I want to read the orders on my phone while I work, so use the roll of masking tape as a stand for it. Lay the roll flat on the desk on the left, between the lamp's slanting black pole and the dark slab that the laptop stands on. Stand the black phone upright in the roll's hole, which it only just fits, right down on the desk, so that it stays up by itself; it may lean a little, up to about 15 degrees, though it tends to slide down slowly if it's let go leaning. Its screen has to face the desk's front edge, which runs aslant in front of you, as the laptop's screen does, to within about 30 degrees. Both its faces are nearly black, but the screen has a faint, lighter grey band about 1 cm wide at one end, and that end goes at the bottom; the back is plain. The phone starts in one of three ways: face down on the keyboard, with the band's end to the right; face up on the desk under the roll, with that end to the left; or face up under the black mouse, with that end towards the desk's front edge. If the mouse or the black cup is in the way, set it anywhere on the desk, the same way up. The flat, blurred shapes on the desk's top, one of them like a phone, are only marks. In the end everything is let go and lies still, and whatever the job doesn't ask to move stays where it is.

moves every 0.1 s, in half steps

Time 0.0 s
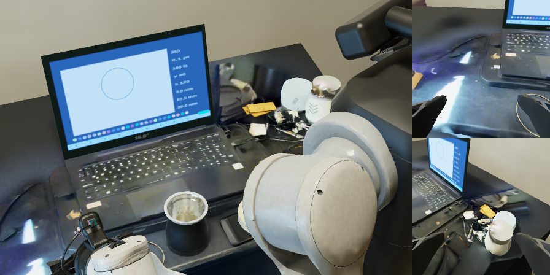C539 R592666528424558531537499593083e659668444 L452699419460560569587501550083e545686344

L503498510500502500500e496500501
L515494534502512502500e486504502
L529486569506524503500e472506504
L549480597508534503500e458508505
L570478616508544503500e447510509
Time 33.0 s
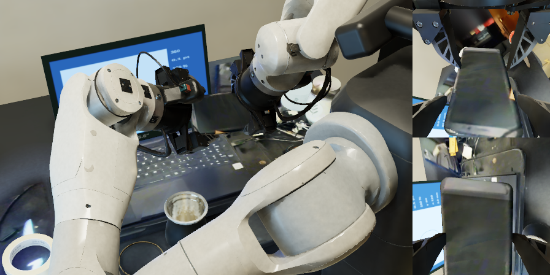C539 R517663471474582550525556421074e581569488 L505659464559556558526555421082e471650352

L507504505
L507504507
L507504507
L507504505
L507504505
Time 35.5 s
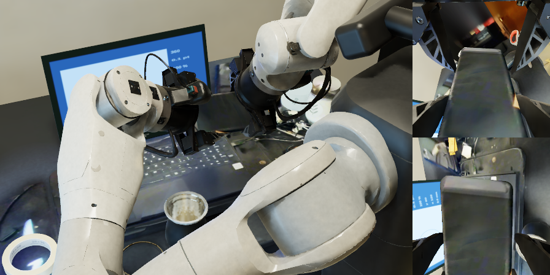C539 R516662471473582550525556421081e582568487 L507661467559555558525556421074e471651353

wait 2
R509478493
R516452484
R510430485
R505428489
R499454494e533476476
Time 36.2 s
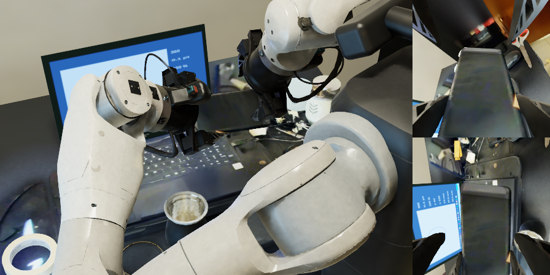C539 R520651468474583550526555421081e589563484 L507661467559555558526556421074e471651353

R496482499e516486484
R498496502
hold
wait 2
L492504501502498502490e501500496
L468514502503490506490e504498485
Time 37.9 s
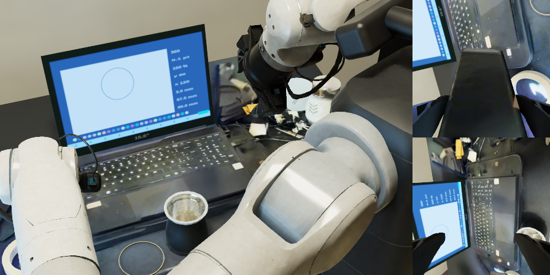C539 R519650468474582550525556421081e591562482 L432684440478576561501562422074e479628329

L393494425468522561490e501408494
L412484445463532559490e495412511
L434488470457546558490e486410530
L463496493458548546490e481420543
L485504510460550535490e480432551
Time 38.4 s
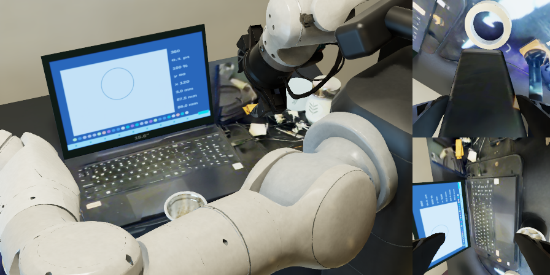C539 R519650468474582550525556421081e591562482 L415682430459578548454528415074e478608332

L499512524461550529490e477444559
L510520531463548523490e478456561
L520526534468546516490e480468561
L522526531471540512490e481476555
L521526525477532509490e484484548
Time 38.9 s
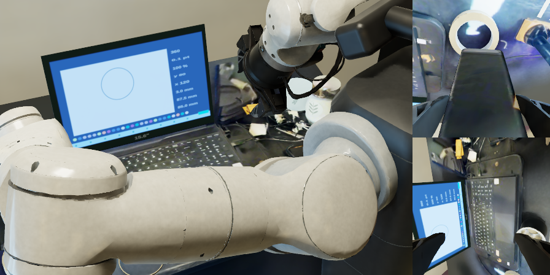C539 R519650468474582550525556421081e591562482 L419687439463584539419491442074e472597348

L517520522485524506490e489490536
L509512511490514503490e493496521
L503502506496506502490e497498508
hold
hold
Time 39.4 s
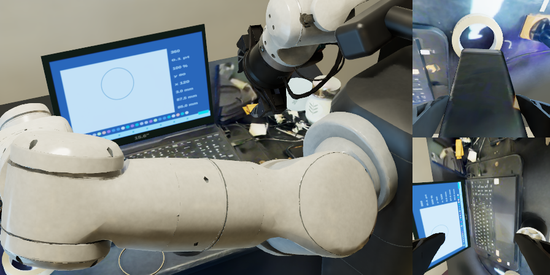C539 R519650468474582550525556421081e591562482 L421690441465586538414487450074e471596352

hold
hold
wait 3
L500504500
L500508498
L500510498
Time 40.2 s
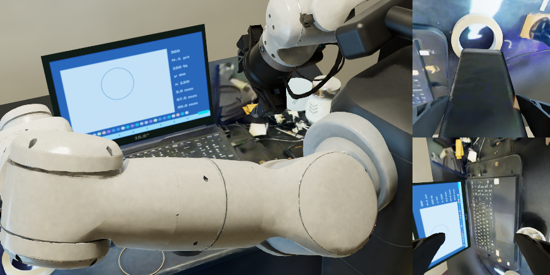C539 R519650468474582550525556421081e591562482 L421690441465586538414486451074e471596352

L500510498
L500506498
L500506498
L500508498
L499510496
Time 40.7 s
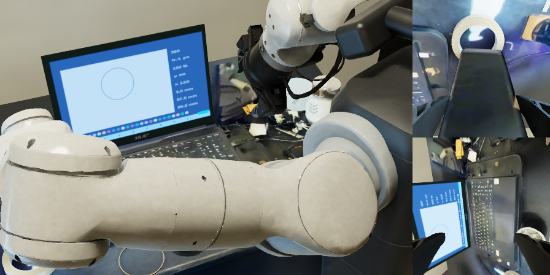C539 R519650468474582550525556421081e591562482 L422692441465586538414486451074e471597353

L499510496
L499508496
L499508496
L499510496
L499512496
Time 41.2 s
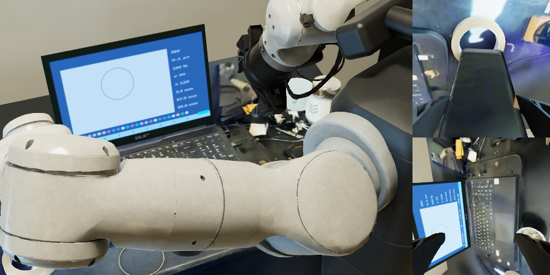C539 R519650468474582550525556421081e591562482 L422694440465586538414486451074e470597353

L499512496
L498506496
L500506498
L500508498
L502508500
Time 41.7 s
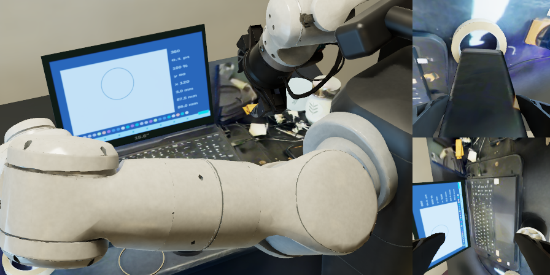C539 R519650468474582550525556421081e591562482 L422696440465586538414486451074e470598353

L502506500
L504506501502500498490
L506506503503500496490
L500506500503498494490
L494504497503498492490
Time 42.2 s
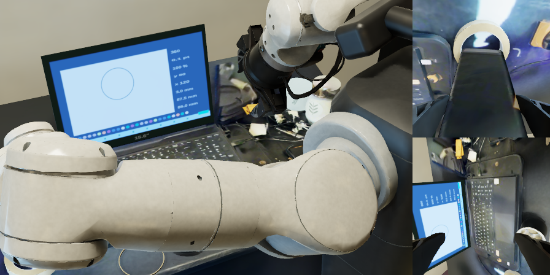C539 R519650468474582550525556421081e591562482 L423697441467586539414489451074e470599353

L491504495505498491490
L491504495505500493490
L493504495
L493506495502498498490
L493508495501498496490
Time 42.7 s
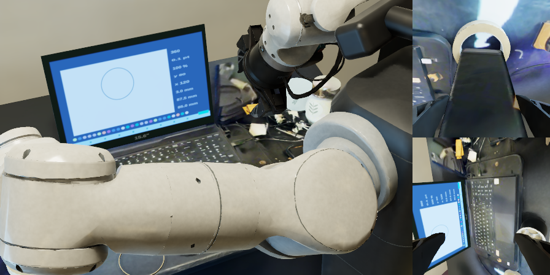C539 R519650468474582550525556421081e591562482 L422699440472586542413496451074e469600353

L493508495503498494490
L493506495503498496490
L496508497
L496508499
L498508498
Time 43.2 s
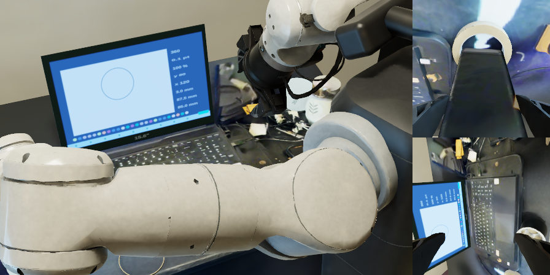C539 R519650468474582550525556421081e591562482 L421700440474586543413499450074e469601353

L500512498
L499512496
L501514492
L503518490
L505522489
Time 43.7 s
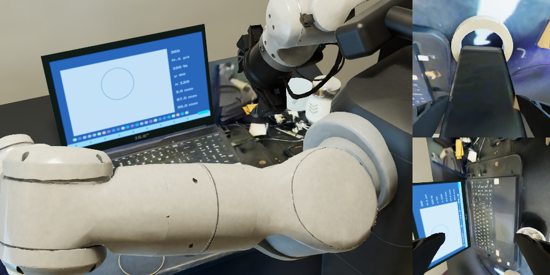C539 R519650468474582550525556421081e591562482 L420700441473585545413499450074e469601353

L500500500500500500490
L500500500
hold
hold
L498504496501500496490
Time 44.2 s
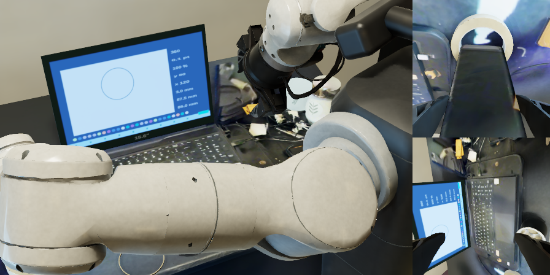C539 R519650468474582550525556421081e591562482 L420700442473585545413499450074e468601354

L495504495503500494490
L491504493505498493490
L491504491505498493490
L491506491503498492490
L493508493501500494490
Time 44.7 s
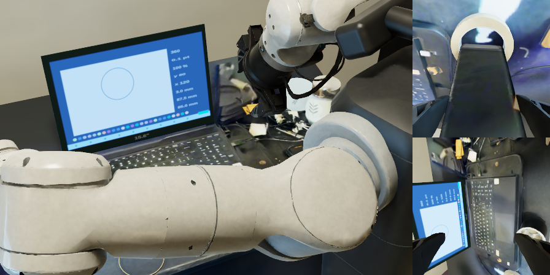C539 R519650468474582550525556421081e591562482 L418700441478585549413506451074e468603353

L495508493
L499508492
L499506492
L499506492
L499506492
L499506494
L499506494
L499506494
L501506492502498502490
L502506488504498503490
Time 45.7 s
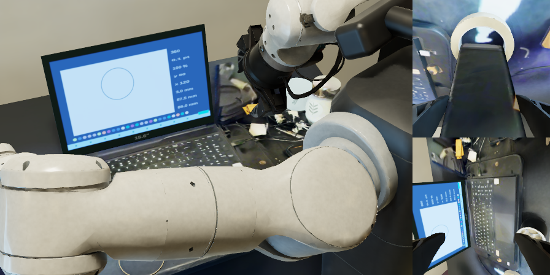C539 R519650468474582550525556421081e591562482 L418700441478584550413507451074e468603352

L504504487507500505490
L503504490
L501504494
L501504496
L501504496
L501504496
L501504496
L501504496
L501504496
L501502496
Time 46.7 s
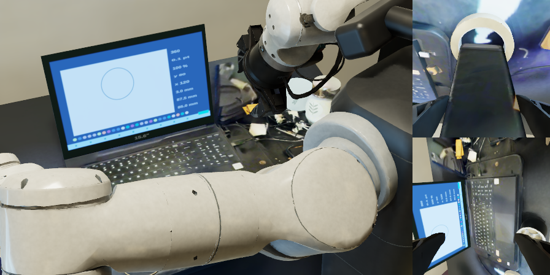C539 R519650468474582550525556421081e591562482 L419700439477582553413507451074e469605349

L499502496500498498514
L500504498500498498509
L500502498500500500508
L499494504
L501494506
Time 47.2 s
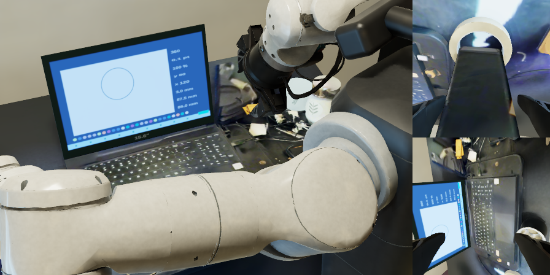C539 R519650468474582550525556421081e591562482 L419701438477582552413507450082e469605348

L501496506
L505492493
L510486483
L513488476
L511488478
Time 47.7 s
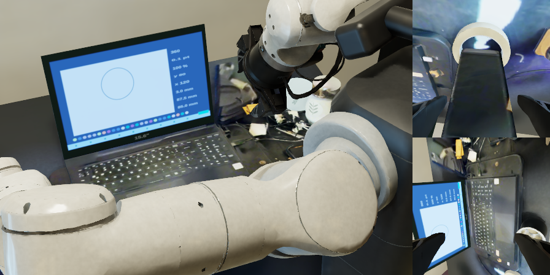C539 R519650468474582550525556421081e591562482 L420699435477582553413507451082e472606343

L511488476
L513488476
L511488478
L508490485
L508474469498498500500
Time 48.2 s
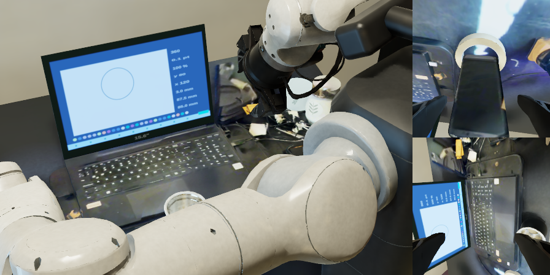C539 R519650468474582550525556421081e591562482 L423696428477582552414507450082e476609334

L516468470498500500500
L526446466e539438475
L518460471e527428492
L500484484
L506504501
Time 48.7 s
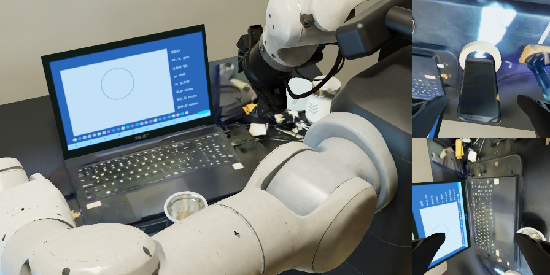C539 R519650468474582550525556421081e591562482 L426688422476582552413507450082e482604329

hold
hold
hold
hold
hold
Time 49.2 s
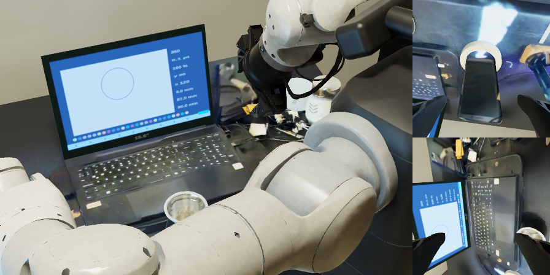C539 R519650468474582550525556421081e591562482 L426688423477582552413507451082e482604328

hold
hold
hold
hold
hold
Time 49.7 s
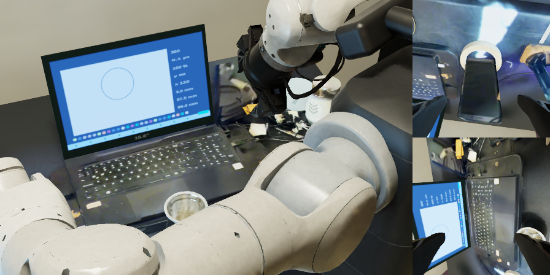C539 R519650468474582550525556421081e591562482 L426688423477582552413507451082e482604328

hold
hold
hold
hold
hold
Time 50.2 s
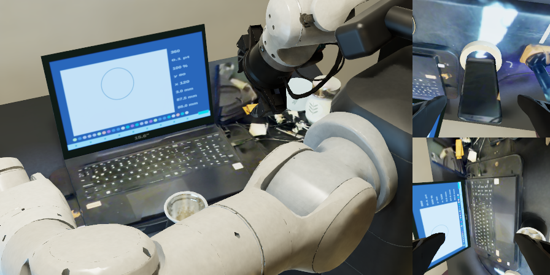C539 R519650468474582550525556421081e591562482 L426688423477582552413507451082e482604328

done
